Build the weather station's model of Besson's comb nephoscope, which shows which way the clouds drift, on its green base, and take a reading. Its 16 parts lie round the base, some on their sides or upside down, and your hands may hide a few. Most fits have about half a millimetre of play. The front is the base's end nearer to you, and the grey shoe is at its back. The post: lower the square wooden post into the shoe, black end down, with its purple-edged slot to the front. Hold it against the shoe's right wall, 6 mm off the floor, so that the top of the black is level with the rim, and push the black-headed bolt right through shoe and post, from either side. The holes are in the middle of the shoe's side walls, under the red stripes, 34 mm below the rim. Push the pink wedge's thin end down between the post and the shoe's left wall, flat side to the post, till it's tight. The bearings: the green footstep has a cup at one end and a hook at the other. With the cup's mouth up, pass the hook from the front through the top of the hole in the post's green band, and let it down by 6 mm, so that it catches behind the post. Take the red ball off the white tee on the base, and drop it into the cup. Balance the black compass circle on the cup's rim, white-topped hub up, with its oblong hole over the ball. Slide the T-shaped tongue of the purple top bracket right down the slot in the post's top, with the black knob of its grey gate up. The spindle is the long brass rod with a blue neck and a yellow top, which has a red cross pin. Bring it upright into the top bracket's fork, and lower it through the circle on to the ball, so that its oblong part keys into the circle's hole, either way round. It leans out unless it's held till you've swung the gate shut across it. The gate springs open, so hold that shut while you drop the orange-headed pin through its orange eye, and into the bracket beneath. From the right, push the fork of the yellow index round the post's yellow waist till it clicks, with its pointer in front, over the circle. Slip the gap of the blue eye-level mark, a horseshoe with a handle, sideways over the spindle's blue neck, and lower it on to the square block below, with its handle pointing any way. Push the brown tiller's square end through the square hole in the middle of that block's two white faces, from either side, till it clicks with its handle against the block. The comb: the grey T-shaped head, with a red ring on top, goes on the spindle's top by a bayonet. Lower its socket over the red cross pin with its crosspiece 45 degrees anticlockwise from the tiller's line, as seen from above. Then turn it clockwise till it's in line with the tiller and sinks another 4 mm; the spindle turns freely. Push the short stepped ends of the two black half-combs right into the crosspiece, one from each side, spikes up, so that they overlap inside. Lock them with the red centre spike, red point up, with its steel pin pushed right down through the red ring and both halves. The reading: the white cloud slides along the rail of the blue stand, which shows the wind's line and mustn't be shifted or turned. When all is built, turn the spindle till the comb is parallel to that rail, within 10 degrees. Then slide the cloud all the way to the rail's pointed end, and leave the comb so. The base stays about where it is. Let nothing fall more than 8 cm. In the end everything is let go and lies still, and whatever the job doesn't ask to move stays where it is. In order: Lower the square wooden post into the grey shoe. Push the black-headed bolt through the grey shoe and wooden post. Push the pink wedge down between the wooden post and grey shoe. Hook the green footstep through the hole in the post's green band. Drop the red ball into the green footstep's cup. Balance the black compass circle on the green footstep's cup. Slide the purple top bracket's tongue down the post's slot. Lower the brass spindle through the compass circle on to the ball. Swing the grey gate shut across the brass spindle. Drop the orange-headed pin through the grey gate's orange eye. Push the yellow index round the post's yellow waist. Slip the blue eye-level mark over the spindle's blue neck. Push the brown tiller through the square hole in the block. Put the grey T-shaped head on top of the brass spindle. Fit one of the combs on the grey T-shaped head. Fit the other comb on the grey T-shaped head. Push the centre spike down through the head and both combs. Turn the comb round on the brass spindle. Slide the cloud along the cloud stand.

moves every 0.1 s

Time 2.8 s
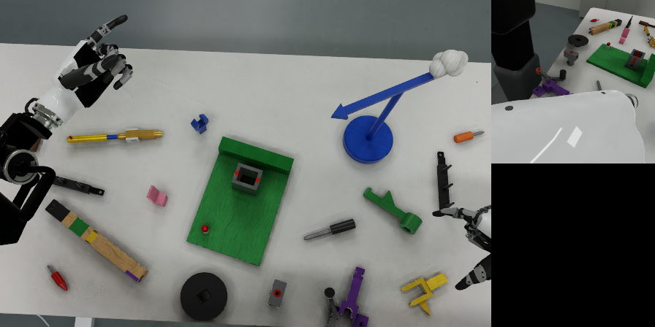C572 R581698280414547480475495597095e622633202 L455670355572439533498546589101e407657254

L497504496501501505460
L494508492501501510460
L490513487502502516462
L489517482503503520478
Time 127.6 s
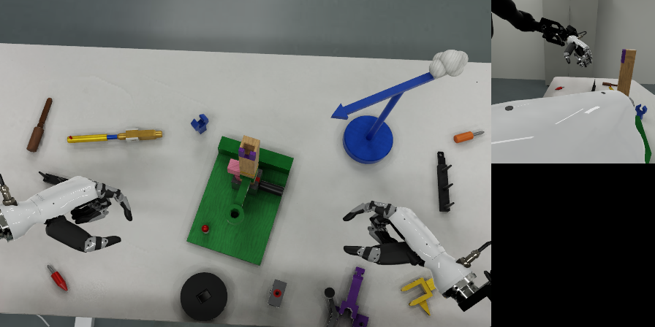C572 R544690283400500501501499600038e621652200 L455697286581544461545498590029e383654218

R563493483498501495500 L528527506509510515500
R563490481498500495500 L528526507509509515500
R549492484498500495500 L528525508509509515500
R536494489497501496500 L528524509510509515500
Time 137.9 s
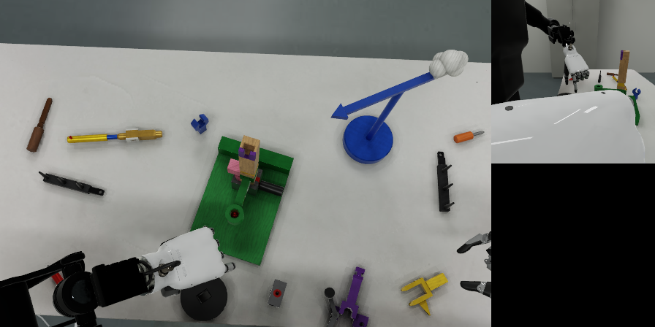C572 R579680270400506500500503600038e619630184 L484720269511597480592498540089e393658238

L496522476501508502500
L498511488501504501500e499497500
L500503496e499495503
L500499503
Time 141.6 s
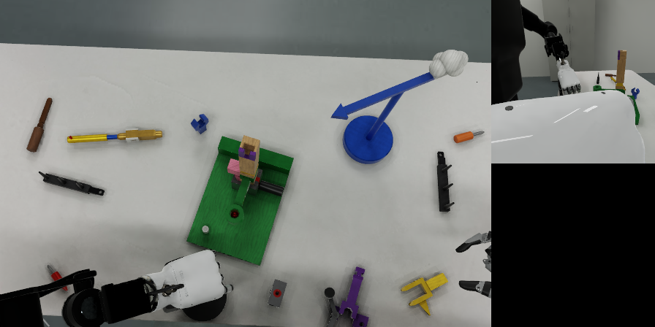C572 R579682271400502503503508600040e620631185 L483732263508598480594499535083e394659239

R485504505490504509506 L501484501
R481503509488505512500e502522494 L501481502
R478501510487505513500e502530490 L503479505503500498490
R478499512487507515500 L504477508504501496490e496485503
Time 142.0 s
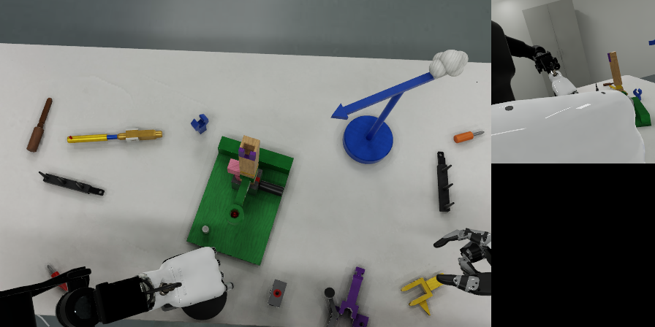C572 R572686273402485513509530595042e620637184 L484725264510598481594497535083e392655239

R478503509485505514500 L509472516506501491490e495484502
R477504509485505514500 L512469523509502487490
R476504509485504514500 L513464528512503485490
R476505508485504514500 L513460532514503484490
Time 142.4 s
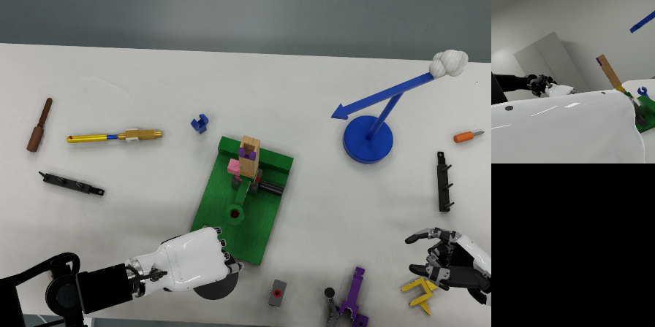C572 R565690276408472526508552585042e620644185 L489713272526596491593477530083e391651239

R476504508485503514500 L512460532513503484490
R476505507483503514500 L511462530513503485490
R475504507483503513500 L508468524511502488490
R474505505483502513500 L506475518508501491490
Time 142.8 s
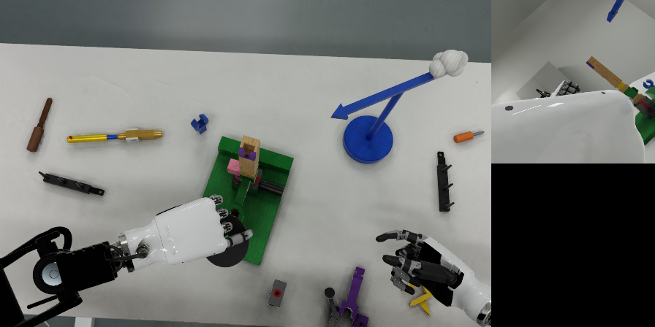C572 R554695278418461542498576565042e620654189 L494696285548587506585452520083e390651239

R474505503483501514500 L504486510505501495490
R473504502483500514500 L502495503
R473504502483500513500 L501498500e500494503
R473503502483500513500 L501498500e500494503
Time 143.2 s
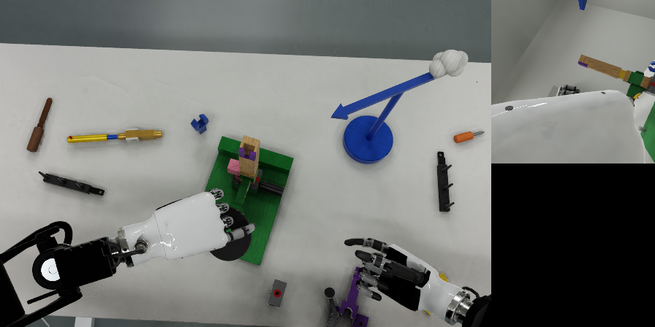C572 R544698278426458552483587546042e618662193 L495694286551586508584449518083e391650239

R472502500482500513500e496512517 L500498501
R472502499482500513500e497509519 L500498501
R473499500483499512500
R472500499482499513500
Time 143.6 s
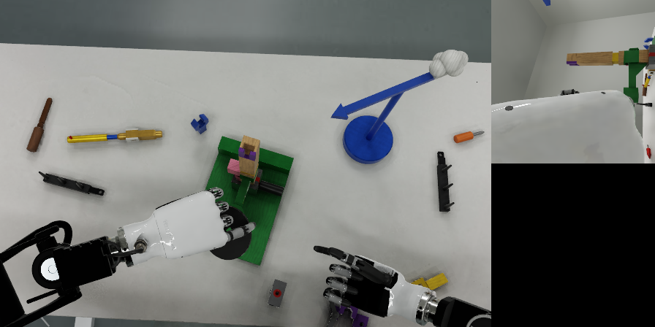C572 R531700277435461566463591517042e616668200 L495694286551586508584449518083e391650240

R471500499482499513500
R471500499482499513500e493510520
R470499499482500513500e493507521
R473497502483500511500
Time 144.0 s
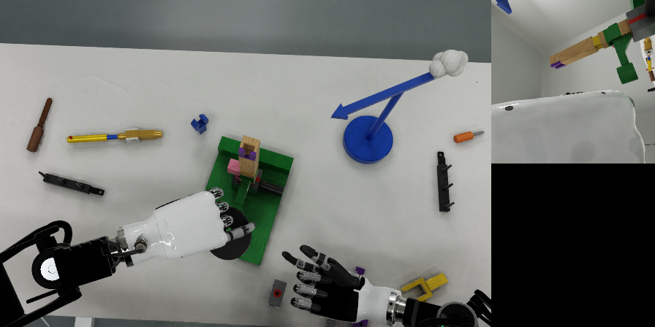C572 R521701276442468575447585495042e613673206 L495694286551586508584449518083e391649240

R470498501482499512500
R469499501481500512500
R469499501481500511500e485514517
R470500502482500511500e485512517
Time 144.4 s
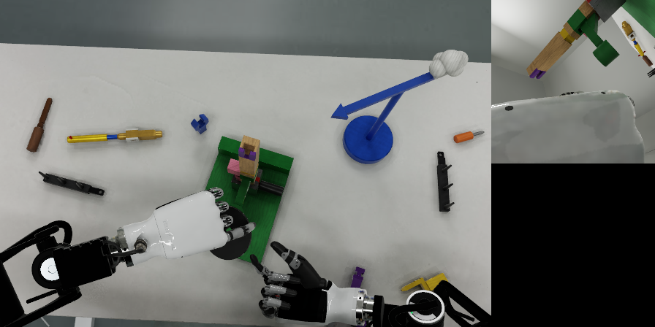C572 R507701277447483583431566470042e606680212 L495694286551586508584448518083e391649240

R477499505487501508500 Le500495503
R481500502489501506500 Le500494503
R489500501494500503500
R496499500
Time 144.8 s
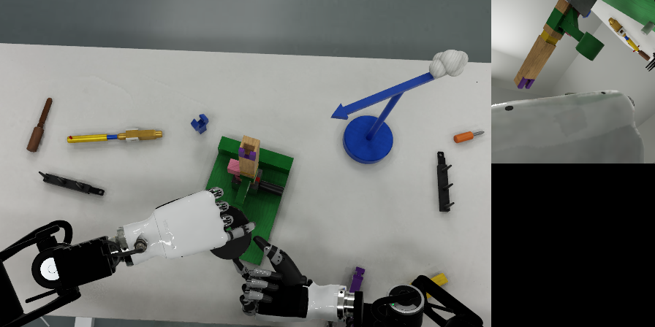C572 R501701278449489585426557463042e602684215 L495694286551586509584448518083e391648240

hold
hold
hold
hold
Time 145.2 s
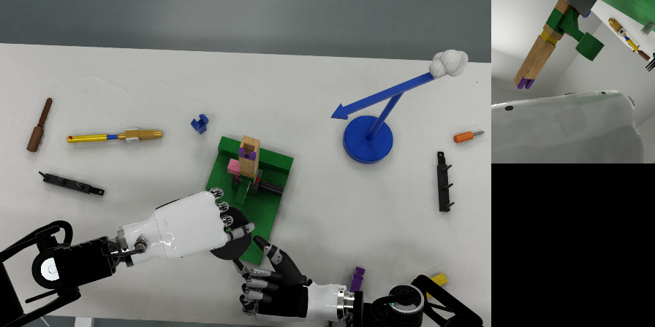C572 R501701278449489585426557463042e602684215 L495694286551586508584449518083e391648240

hold
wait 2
R495495502
R490490504
R488489507
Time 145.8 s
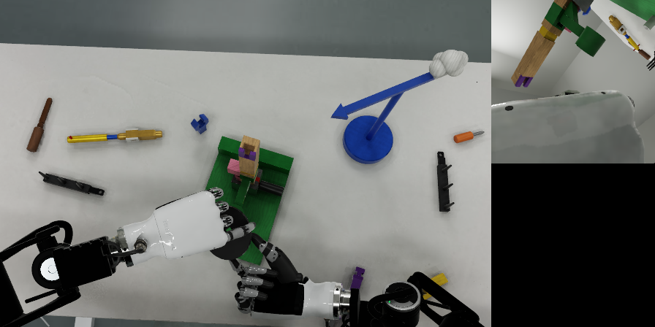C572 R499699279449490585427557463042e601684217 L495694286551586508584448518083e391648240

R489492508
R492495509
R494497509e498496512
R497498505e500495509
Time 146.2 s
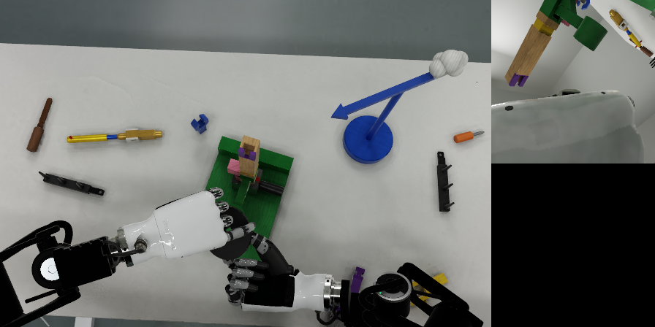C572 R496697282449490585426556463042e599684221 L495694286551586508584448518083e391648240

R500498504
hold
hold
hold
hold
